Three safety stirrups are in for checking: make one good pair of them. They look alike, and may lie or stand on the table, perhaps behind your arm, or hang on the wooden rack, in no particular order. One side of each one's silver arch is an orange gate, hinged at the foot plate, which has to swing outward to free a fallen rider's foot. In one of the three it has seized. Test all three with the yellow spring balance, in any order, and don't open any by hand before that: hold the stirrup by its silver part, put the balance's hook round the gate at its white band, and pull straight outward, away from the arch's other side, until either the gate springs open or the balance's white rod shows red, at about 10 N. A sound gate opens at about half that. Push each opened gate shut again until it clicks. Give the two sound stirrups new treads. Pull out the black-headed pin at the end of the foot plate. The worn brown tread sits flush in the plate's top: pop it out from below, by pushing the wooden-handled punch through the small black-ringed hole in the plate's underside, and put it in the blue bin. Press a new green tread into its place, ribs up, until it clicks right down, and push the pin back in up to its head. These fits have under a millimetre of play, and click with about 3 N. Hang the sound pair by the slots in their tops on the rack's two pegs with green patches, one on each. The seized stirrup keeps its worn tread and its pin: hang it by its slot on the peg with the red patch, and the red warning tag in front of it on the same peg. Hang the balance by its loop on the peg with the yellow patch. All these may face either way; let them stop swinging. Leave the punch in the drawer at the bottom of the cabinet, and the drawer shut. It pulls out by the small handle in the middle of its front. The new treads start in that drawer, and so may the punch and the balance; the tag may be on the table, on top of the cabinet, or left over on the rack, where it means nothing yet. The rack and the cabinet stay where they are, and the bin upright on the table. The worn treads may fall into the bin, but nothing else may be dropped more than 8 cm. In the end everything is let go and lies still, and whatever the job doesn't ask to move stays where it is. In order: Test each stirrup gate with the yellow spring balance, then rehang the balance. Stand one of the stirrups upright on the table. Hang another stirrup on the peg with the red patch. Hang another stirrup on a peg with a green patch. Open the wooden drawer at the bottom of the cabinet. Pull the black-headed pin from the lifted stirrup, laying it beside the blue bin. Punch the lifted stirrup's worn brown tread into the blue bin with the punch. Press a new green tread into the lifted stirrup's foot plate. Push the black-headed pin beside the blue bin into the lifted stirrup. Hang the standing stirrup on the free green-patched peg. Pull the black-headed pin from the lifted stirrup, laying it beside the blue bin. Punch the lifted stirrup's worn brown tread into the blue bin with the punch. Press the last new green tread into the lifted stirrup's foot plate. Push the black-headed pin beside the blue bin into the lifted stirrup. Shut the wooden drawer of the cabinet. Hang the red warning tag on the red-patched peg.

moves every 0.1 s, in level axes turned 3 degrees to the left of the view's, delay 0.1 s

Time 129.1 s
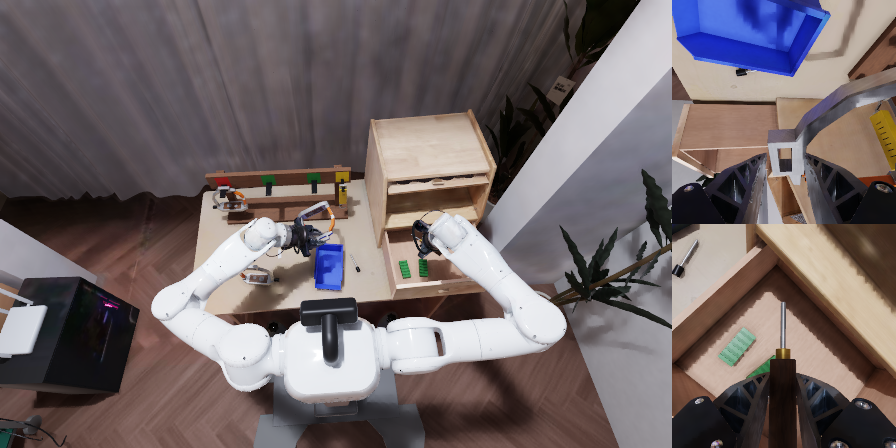C534 R579589326495595531565480573020e612515237 L490589338573565520483488598026e387547268

R425513514497460496490e467442563 L484522493511538520490
R436525513497464496490 L482522488509540517490
R446529516499468498490 L481522483508541516490
R447532514500468501490 L478523479506542513490
R447533513501468503490 L478523475503543510490
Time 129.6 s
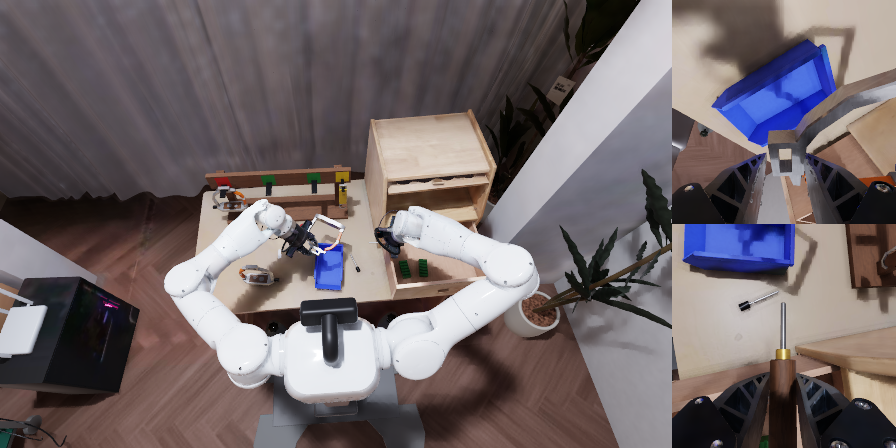C534 R548596333481596522512480597020e600498261 L482600331552585489553478582026e395540280

R453526505502473504490 L478523476500538507490
R456518499502477504490 L481521477498534505490e514489513
R465510496501487502490 L485517483498525503490e511486511
R473505496501496500490 L488512489498518502490
R485501497e497504505 L494505495498509500490
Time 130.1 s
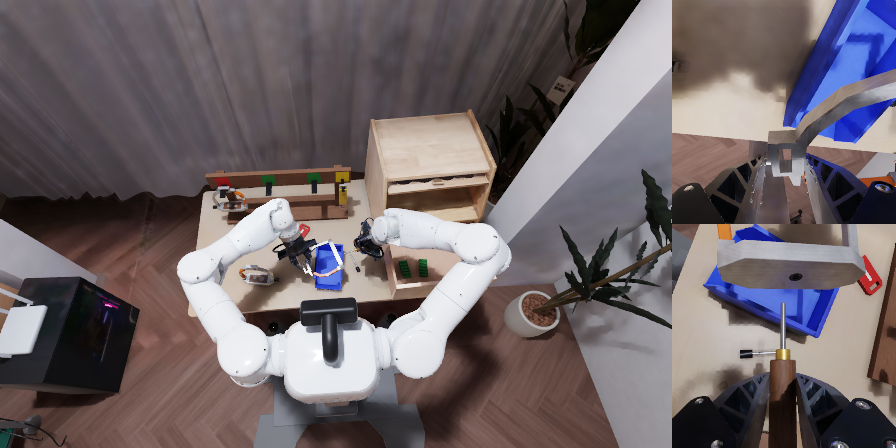C534 R523608335468594514471476593020e588500277 L471612318523590463595487527026e402537287

R494500497
hold
hold
hold
hold
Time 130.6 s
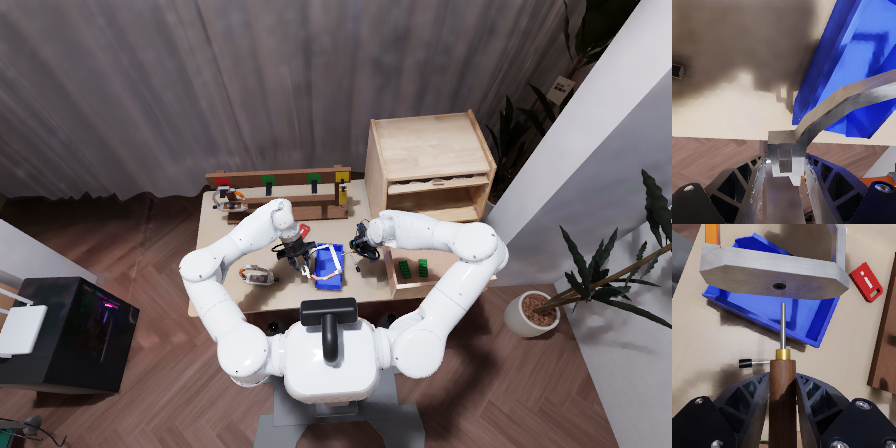C534 R521608334467594514471476593020e588501279 L470613317521589460597487523026e403537288

hold
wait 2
R498502498
R496503496
R496502497500500501490
R496501498
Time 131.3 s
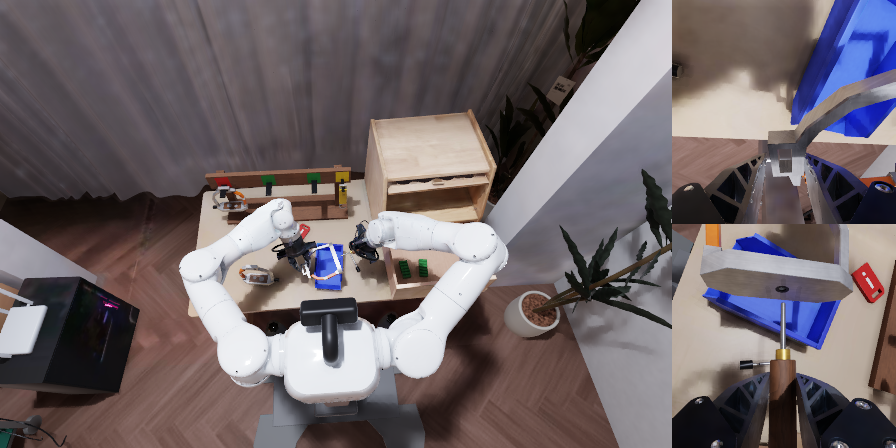C534 R520609333468594514471476593020e588502279 L471613317522589460596487523026e403537288

R496501499
R495501498
R495500498
R496500499
R498500500
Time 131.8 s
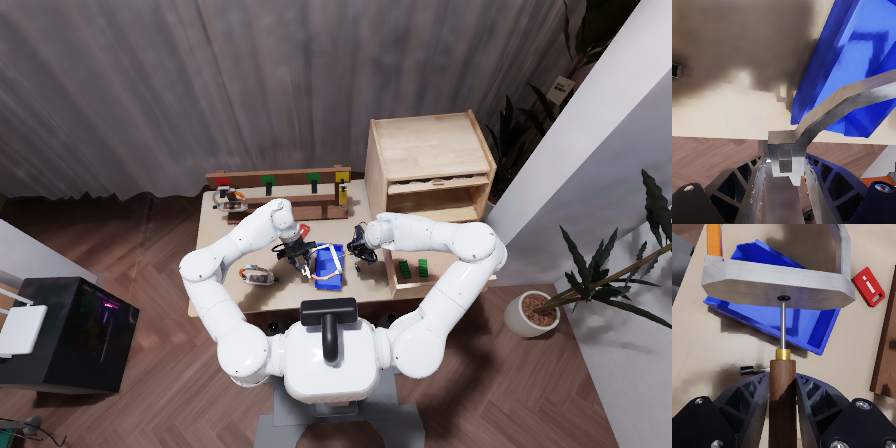C534 R518609332467593514471476593020e587502279 L471613317522589460596487523026e403537288

R498500500
R498500500
R497500500
R497500499
R496500499
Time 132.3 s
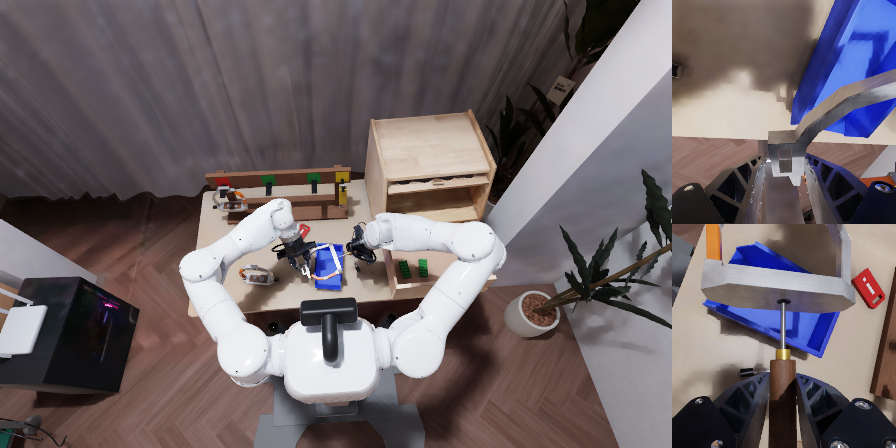C534 R518609332467593514471476593020e587502280 L471613317522589460596487523026e403537288

R496500499
R495501499
R493501498
R495501499
R493500498
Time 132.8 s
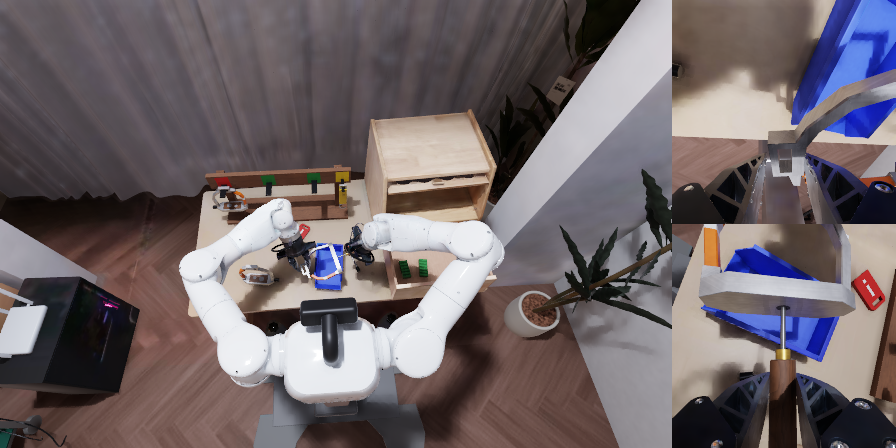C534 R516609332467593514471476593020e586502281 L470613317522589460596487523026e403537288

R492500497
R494500498
R494501498
R492501498
R493501498
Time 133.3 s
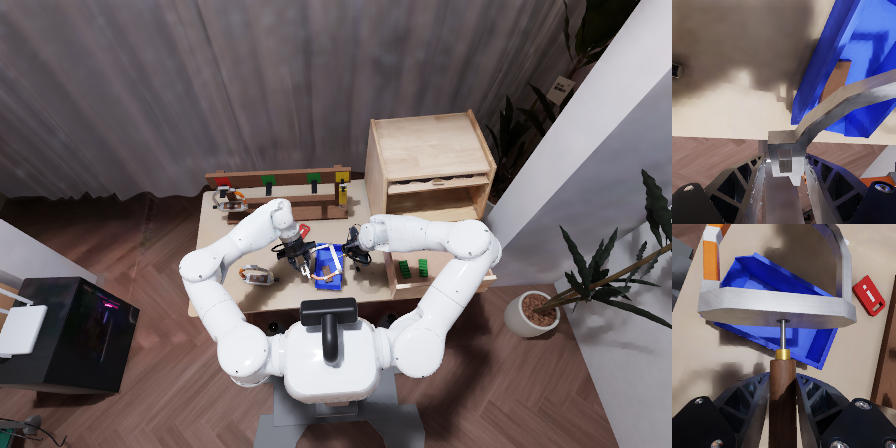C534 R513610331467593514471476593020e585502281 L470613317522589460596487523026e403537288

R497500499
hold
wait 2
R508499502
R517498505
R525498507
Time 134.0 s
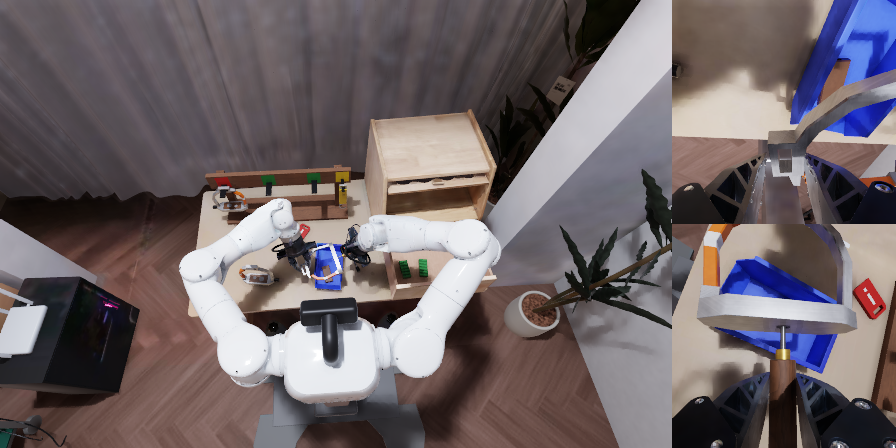C534 R513609331467593514471476592020e585502281 L471612317522589460596486523026e403537288

R526497509
R533493509499507501490
R538489510499512503490
R547480507499518505490
R552472503498522505490
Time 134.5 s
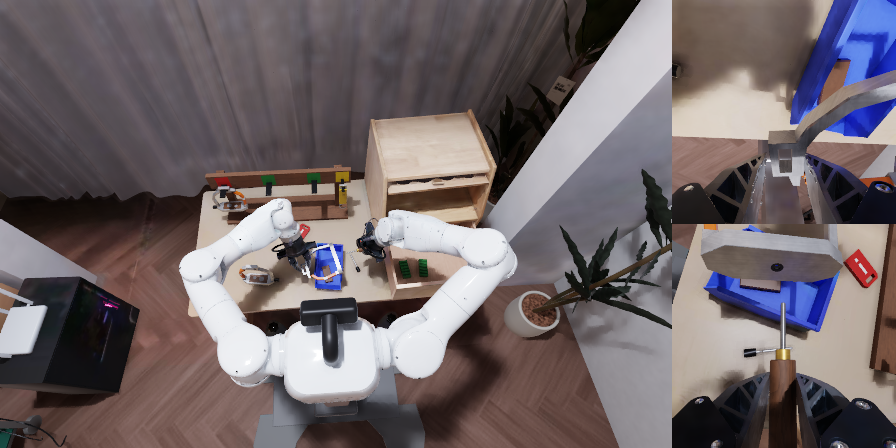C534 R529606334466593516482477596020e594503272 L471612317522589460596486523026e403537288

R554468499498523505490
R554469498498521505490
R557475496498520506490
R560479497498520505490e525536450
R562489497498520505490
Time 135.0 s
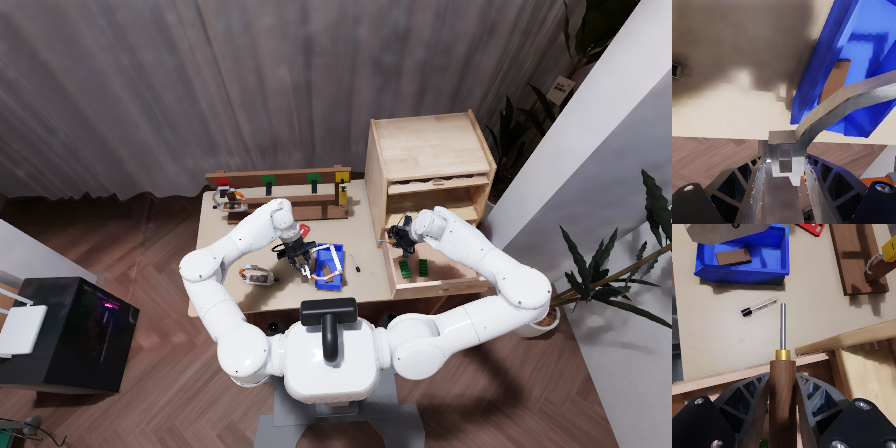C534 R557593332467591523519483597020e609510248 L471612317522589460596486523026e403537288

R561495497498520505490
R559509495497521505490
R555517497498521506490
R549529496497520507490
R549537495496520504490
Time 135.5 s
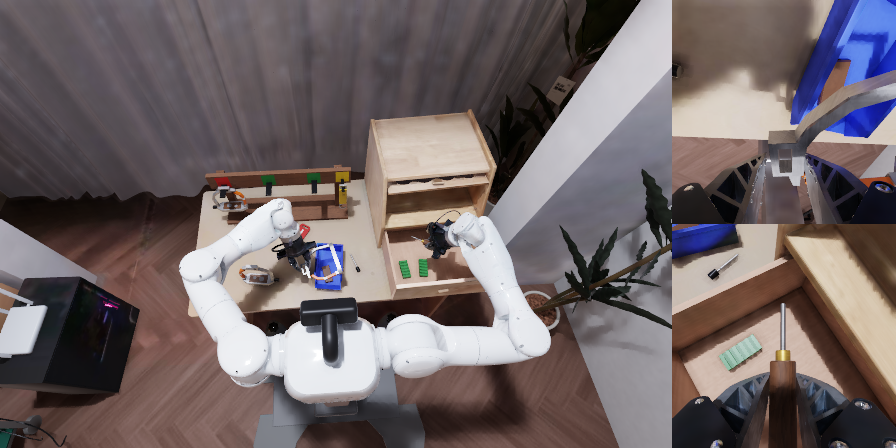C534 R588596329470591529552490585020e613540231 L471612317522589460596486523026e403537288

R544547494495520503490
R539551495496519502490
R529555494495519502490
R522553496495520502490
R511545498497514502490
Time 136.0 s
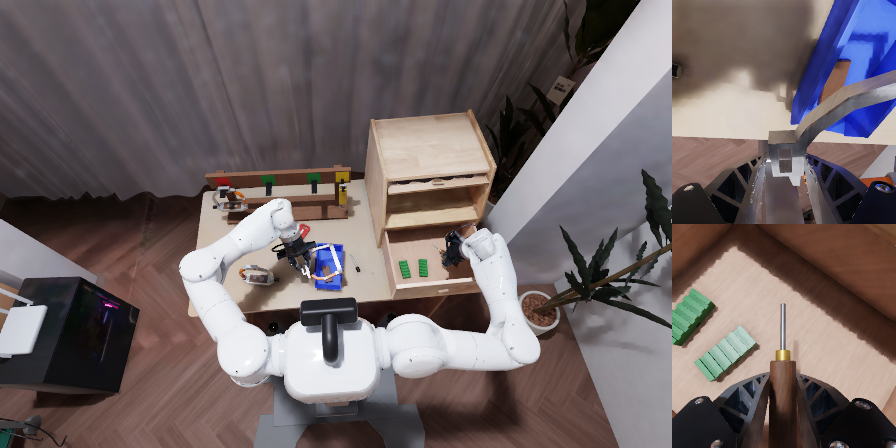C534 R607620327477592532578498562020e611550229 L471612317522589460596486523026e403537288

R504538499498509501490
R501526500499504501490
R500518500
R501508500
R501504499
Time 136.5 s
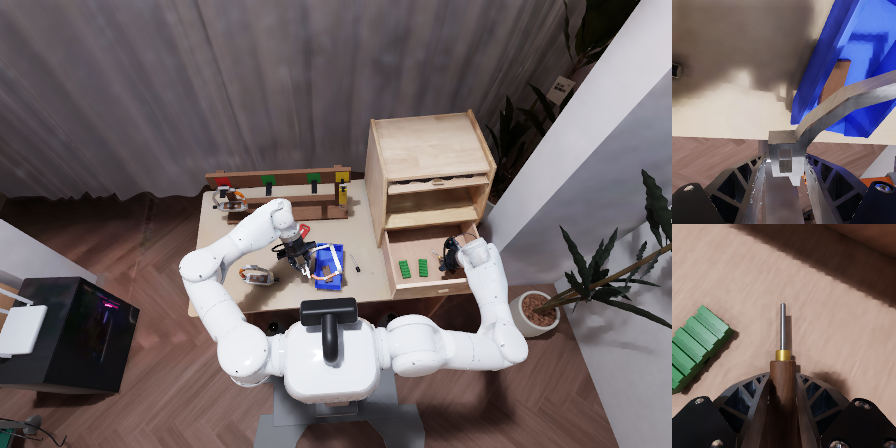C534 R609634327479592532584501554020e608558230 L471612317522589460596487523026e403537288

hold
hold
R501501500500501500521
R501501500500501500521
R501500500500500500517
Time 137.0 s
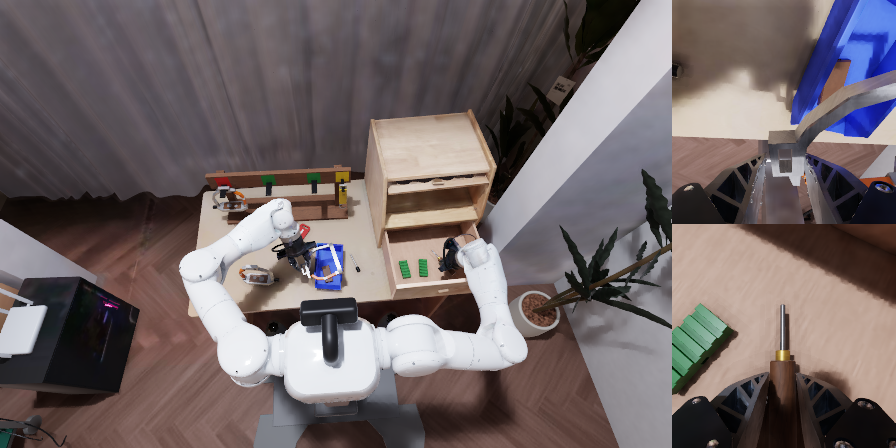C534 R609635327479592532585501553030e607558230 L471612317522589460596487523026e403537288

hold
hold
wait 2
R501488498
R502475496
R502464497505492500540
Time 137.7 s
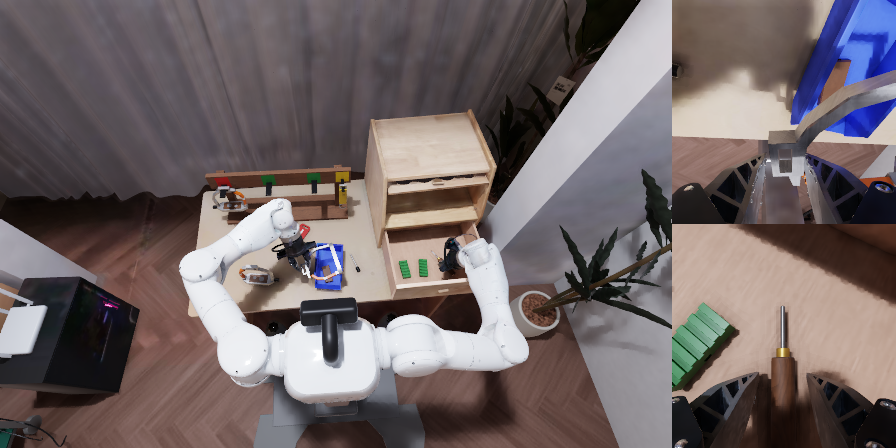C534 R609632326479592532585501553039e608557229 L471612317522589460596487523026e403537288

R500462497508485501540
R492468501514473499533
R484473508519463498514
R478480509520458494505
R478482511522458490500
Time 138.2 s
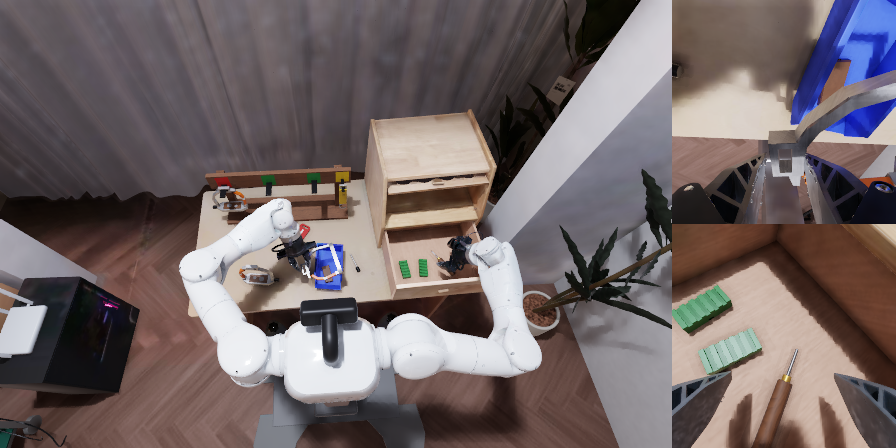C534 R604616328463584540552483584085e611549225 L471612317522589460596487523026e403537288

R474488509521458488500
R472491509521458487500
R473493507521458486500e501497510
R475496505521458485500e500502510
R475499504522458486500
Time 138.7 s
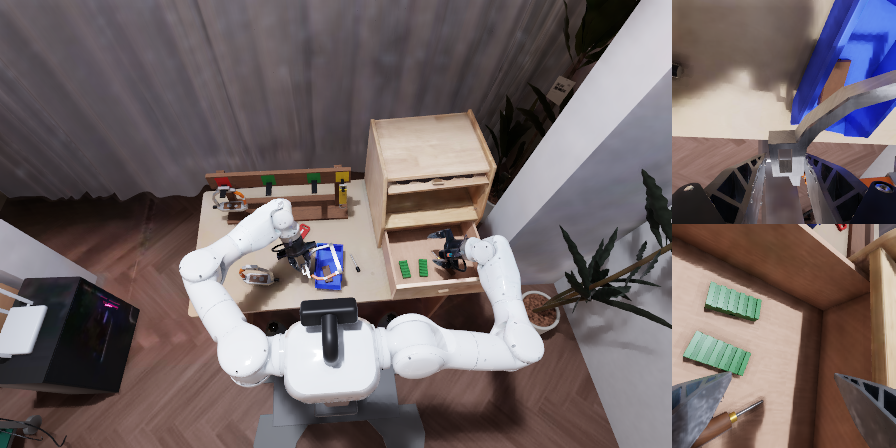C534 R592611332451579537473446580085e612546229 L471612317522589460596487523026e403537288

R477500502521458486500
R478501500521459487500
R479501499521458487500
R484505489523450483500e506463520
R483508481525441481500e502482517
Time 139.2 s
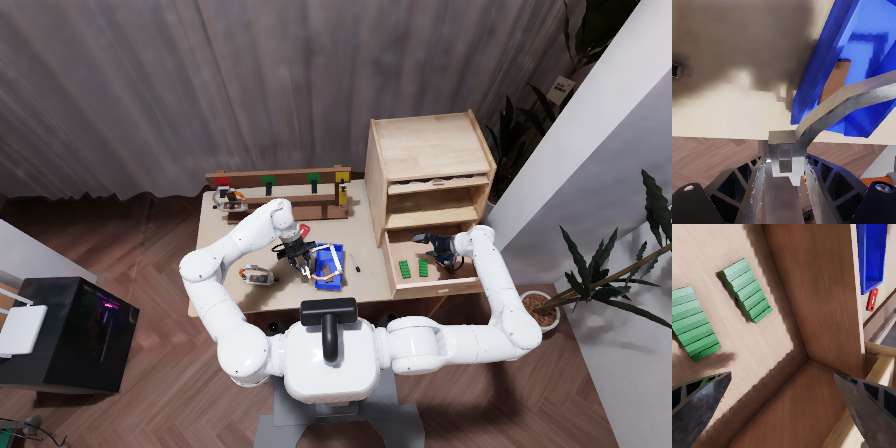C534 R582611335447578533429438532085e612544235 L471612317522589460596487523026e403537288

R481509475526433480500e499494516
R478512470527426479500e497501518
R477514465528418479500e496506521
R476517459527413478500e494510523
R479520454526409478500e493512525
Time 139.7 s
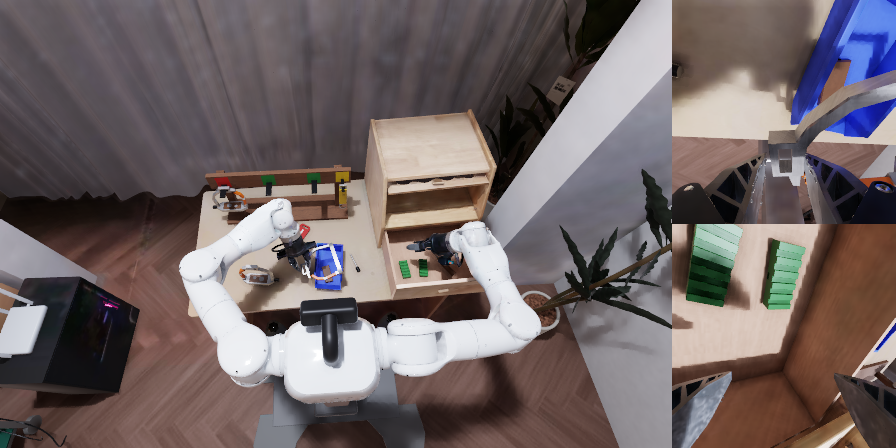C534 R577611337446578532416454470085e612541239 L471612317522589460596487523026e403537288

R484521452525409478500e492513526
R491520458520420481500e492511525
R497515470516437486500e493507521
R497505489510463494500
R497501497506480499500
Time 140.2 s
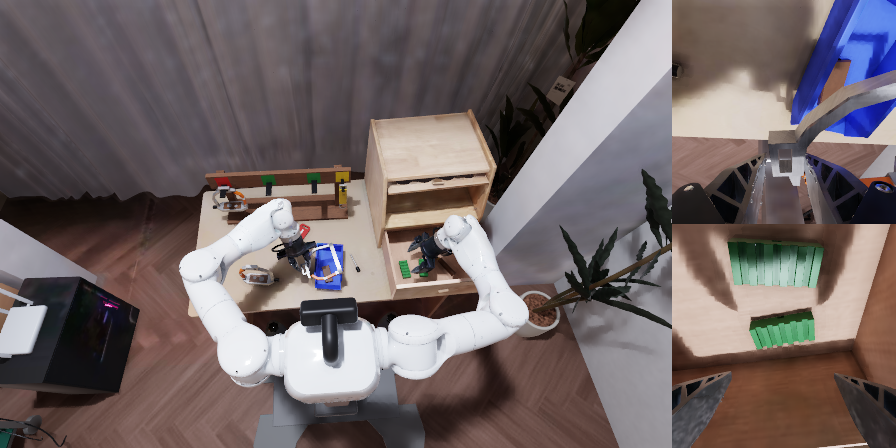C534 R571617323450586498498496400085e609546249 L471612317522589460596487523026e403537288

R498500499503491500500
hold
hold
hold
R499511500
R499523500
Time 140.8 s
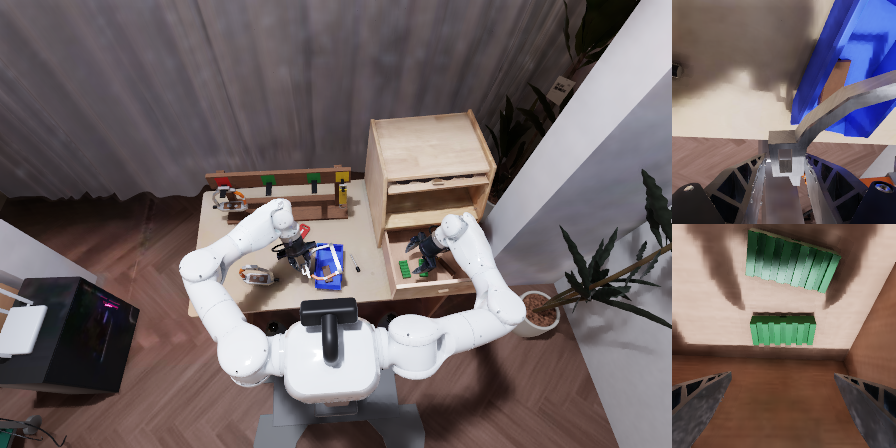C534 R570618322451587495510500401085e608547250 L471612317522589460596487523026e403537288

R499529498
R499528498500499500500
R500523498e498499506
R499520498e499497507
R502514500
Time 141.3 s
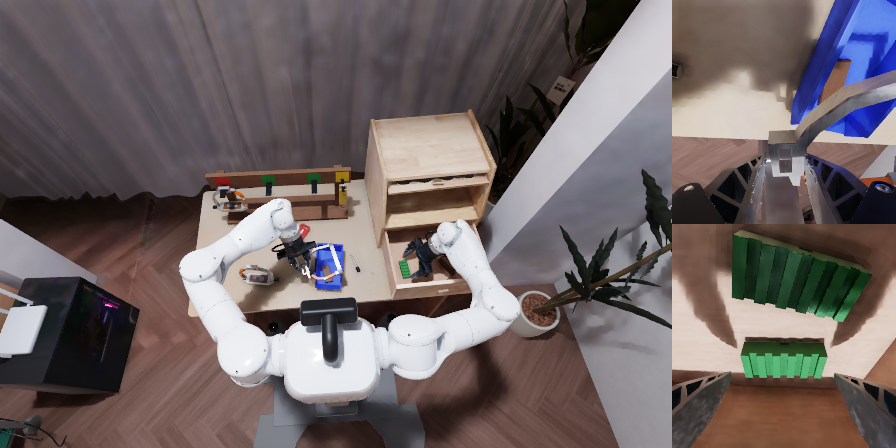C534 R569630322451587495511501401085e607550252 L471612317522589460596487523026e403537288

R500510501
R500505501
R500502500
R500502499499500500460
R500501499499500500460
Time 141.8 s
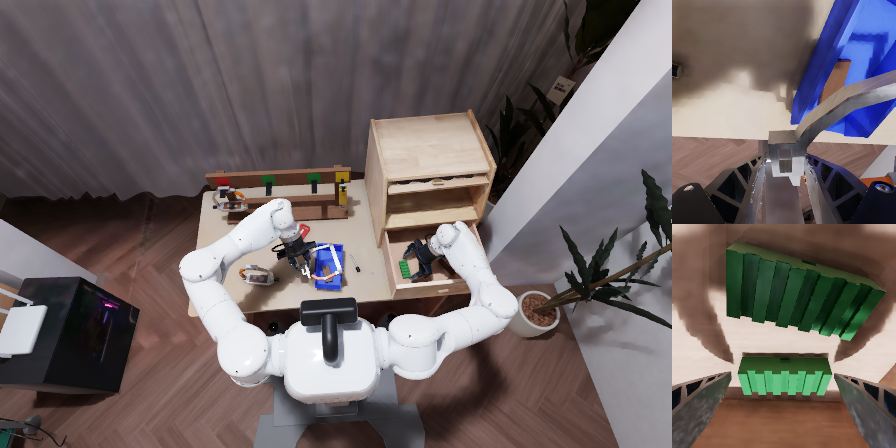C534 R570633322451587495511501401085e606550254 L471612317522589460596487523026e403537288

R500501499500500500460
R500501500500500500460
R500501499500500500460
R500501499500500500460
hold
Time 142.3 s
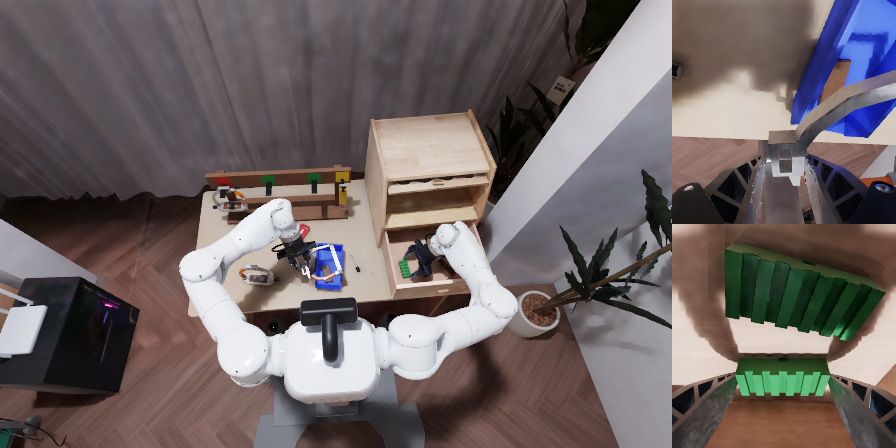C534 R570633322451587495511501401072e606549254 L471612317522589460596487523026e403537287

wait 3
R500488499 L503497502500491499490
R500476499 L507493504500481499490
R500464502 L512488507498471497490
R499460503 L517485508497465496490e482486488
R498457504502501501490 L518482510493459494490e480487484
R496456504504502502490 L517481511491457493490
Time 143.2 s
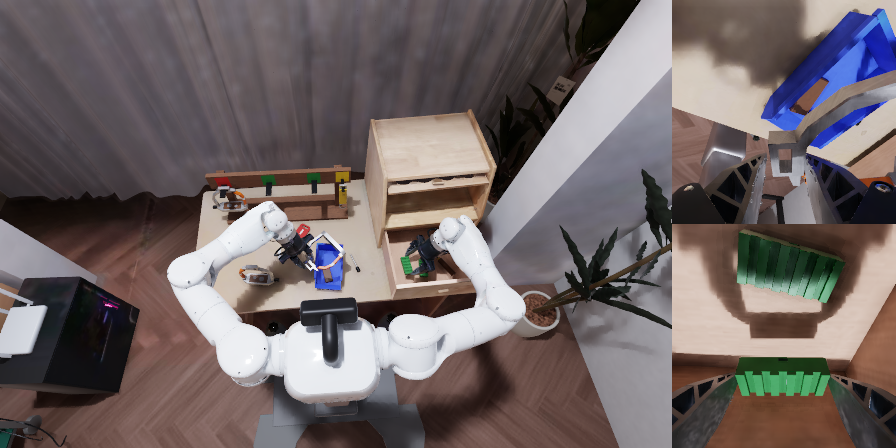C534 R570620321451587495511500401072e609545251 L476607321543586472573485566026e396535282

R484452508506504504490e508478488 L516481511488457490490
R472449511508506506490e507480488 L518480509486459488490
R458459515508506507490 L517481510483461486490
R449470517508505507490 L518480510482462484490
R440485518508504507490 L517481510479463482490
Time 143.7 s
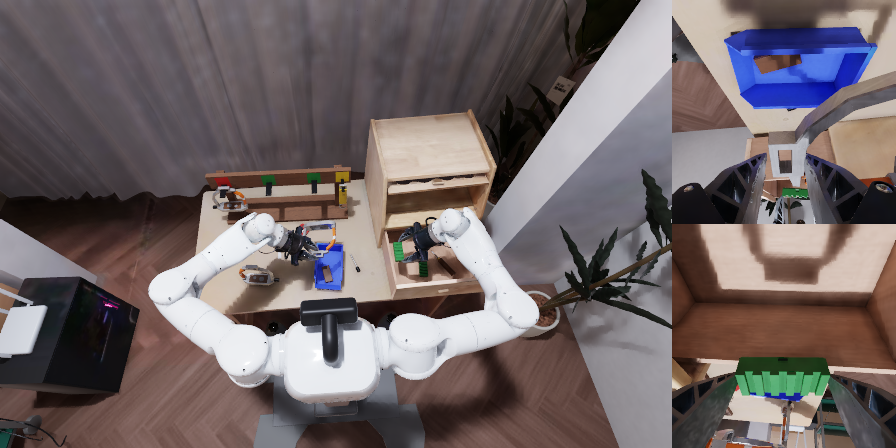C534 R557599327443582509500511401072e611538247 L485597328572569497503501600026e386537272

R437494518508504507490 L517481508478466480490
R435503515506504507490 L516483509476469478490
R436508514506504507490 L515482509475471476490e495522482
R437509511506504507490 L515482509474473474490e498523484
R439507508505504507490 L516482508474475472490
